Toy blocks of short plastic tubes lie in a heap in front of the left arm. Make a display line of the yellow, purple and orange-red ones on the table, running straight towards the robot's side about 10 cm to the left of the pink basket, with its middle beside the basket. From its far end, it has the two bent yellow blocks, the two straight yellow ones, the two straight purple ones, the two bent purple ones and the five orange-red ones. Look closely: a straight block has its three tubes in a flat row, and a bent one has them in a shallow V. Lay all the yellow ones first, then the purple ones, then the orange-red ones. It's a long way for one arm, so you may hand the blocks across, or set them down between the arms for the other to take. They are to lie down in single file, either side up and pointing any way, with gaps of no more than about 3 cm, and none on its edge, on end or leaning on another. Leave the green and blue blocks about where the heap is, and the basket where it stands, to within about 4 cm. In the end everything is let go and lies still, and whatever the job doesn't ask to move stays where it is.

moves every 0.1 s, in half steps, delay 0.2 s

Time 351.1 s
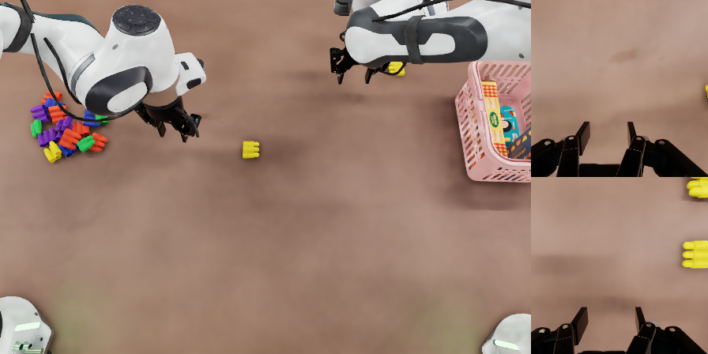C568 R551710398501600499600499502062e606589308 L444710360496600499595503469051e387568294

R430482437 L423480484502526490500
R430482437 L423480486502526490500
R432482438 L423478486504526491500
R431482439 L422478488504524491500
R433482440 L421478490504524491500
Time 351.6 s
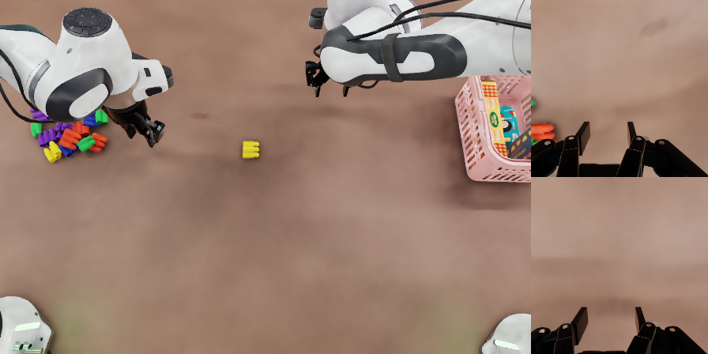C568 R537710389500600499600500502062e600589305 L426710358497600498588502453051e381564288

R433482440 L421478490503524493500
R432482442 L421478494505524494500
R431482444 L420478496506524492500
R430482446 L419478498506524492500
R429482449 L417478499508522493500
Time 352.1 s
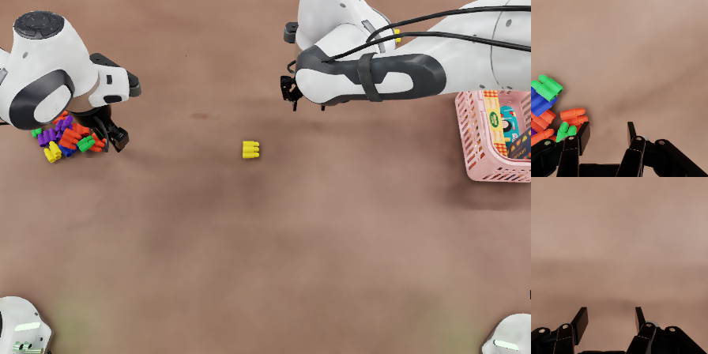C568 R522710378500600498600500502062e595589301 L407710355497600496579500438051e376560282

R428482451 L415478498508522493500
R427484453 L417480499508520493500
R428488456 L417480499508520493500
R426492455 L416480501507518494500
R429496458 L421480503509516495500
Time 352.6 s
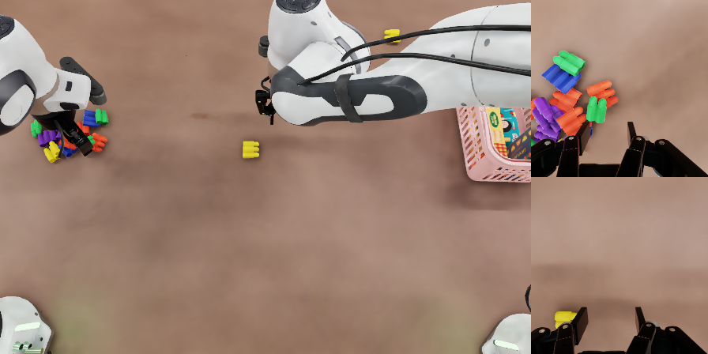C568 R509708369499600499600501502062e590589298 L391710354498600496570499428051e373559278

R448498469 L445480505509510495500
R456500475 L455482508510508493500
R463500481 L464484507510508493500
R466500482 L465484508510506493500
R466498482 L467484509509506495500
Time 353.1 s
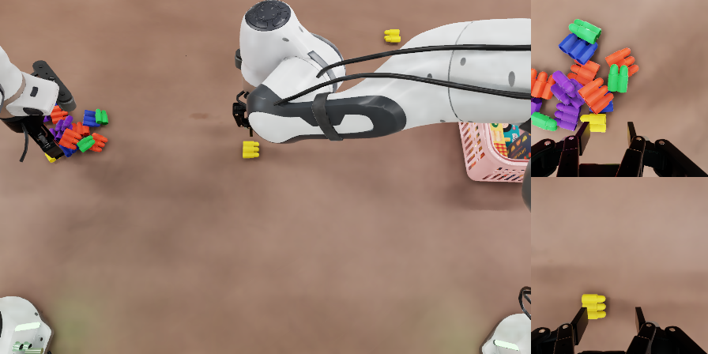C568 R499709362499600499600501502062e586591296 L378710352498600496563498423051e371558276

R475498486 L480482510509504495500
R480500491 L485486513509502495500
R484502492 L490488513509502495500
R484504492 L488490512509502495500
R485504491 L485494513509502495500
